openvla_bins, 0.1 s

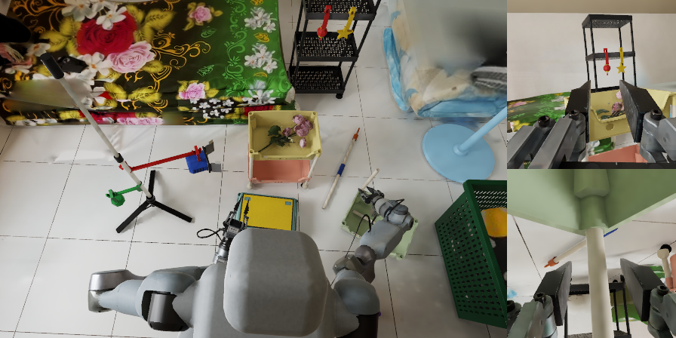R 536 97 1540, -18 -38 91, -98 17 -12, 44. L -32 112 1154, 33 -94 12, 95 32 -5, 25. Camera 1535, 2 -45 -89

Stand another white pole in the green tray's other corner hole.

128 128 128 128 128 128 117 128 128 128 128 128 128 65
